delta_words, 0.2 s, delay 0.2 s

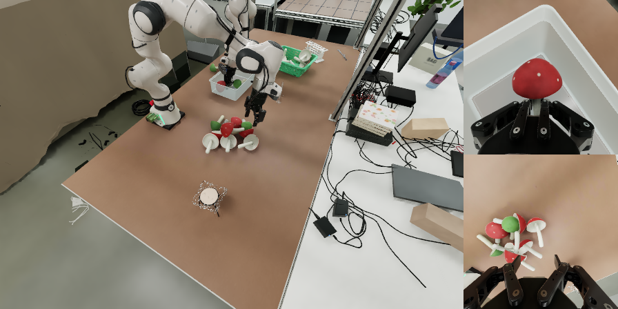R 78 651 690, -23 96 -16, 42 -5 -91, 80. L -63 856 1297, -27 96 -9, -41 -2 91, 20. Camera 874, -2 80 59, 100 2 0

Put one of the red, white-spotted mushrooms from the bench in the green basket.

R right 12 down 48 away 9 tipnear 1 ccw 14 tipleft 4 close 1 L left 1 up 34 away 2 tipaway 0 close 20
